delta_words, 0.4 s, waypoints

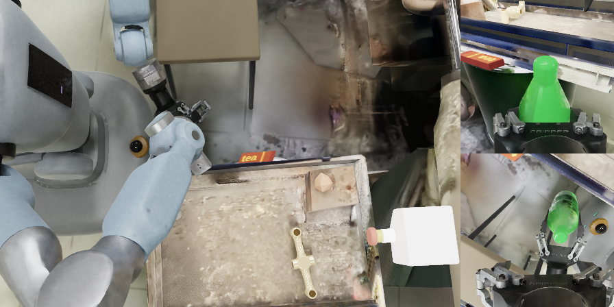R -115 1051 284, -6 90 43, -82 20 -53, 103. L -123 1209 253, 43 54 -72, -86 0 -51, 74. Camera 1656, 0 98 18, 100 0 0

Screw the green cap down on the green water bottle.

R left 10 down 15 near 22 tipnear 25 ccw 17 tipright 7 open 1 L right 0 tipaway 0 close 41
